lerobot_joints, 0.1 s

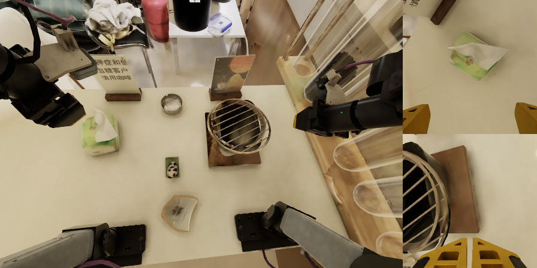R joints -29 74 70 -75 -22 -14, 239 -292 192, 34 25 -91, -17 -93 -32, 0. L joints 0 83 98 -87 -4 50, 284 241 275, 31 7 -95, -71 -64 -28, 66. Camera 62 -1 563, 41 -9 -91, -9 -99 6
{"right_j1.pos": -29.3, "right_j2.pos": 74.4, "right_j3.pos": 70.1, "right_j4.pos": -75.0, "right_j5.pos": -22.4, "right_j6.pos": -14.3, "right_grip.pos": 0, "left_j1.pos": 0.2, "left_j2.pos": 83.4, "left_j3.pos": 98.2, "left_j4.pos": -87.0, "left_j5.pos": -3.7, "left_j6.pos": 49.9, "left_grip.pos": 71}

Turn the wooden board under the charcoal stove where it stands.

{"right_j1.pos": -32.5, "right_j2.pos": 74.0, "right_j3.pos": 63.9, "right_j4.pos": -72.8, "right_j5.pos": -27.8, "right_j6.pos": -16.9, "right_grip.pos": 0, "left_j1.pos": -3.3, "left_j2.pos": 84.3, "left_j3.pos": 96.8, "left_j4.pos": -89.0, "left_j5.pos": -7.6, "left_j6.pos": 61.4, "left_grip.pos": 71}
